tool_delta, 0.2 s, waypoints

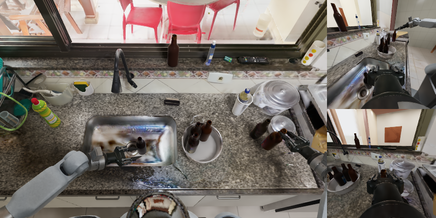R 592 907 434, -30 37 88, 95 1 32, 27. L -110 979 349, 80 49 35, 40 0 -92, 40. Camera 1151, 1 85 52, 100 -1 0

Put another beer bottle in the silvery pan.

R510465510503501499473 L500500500500500500501
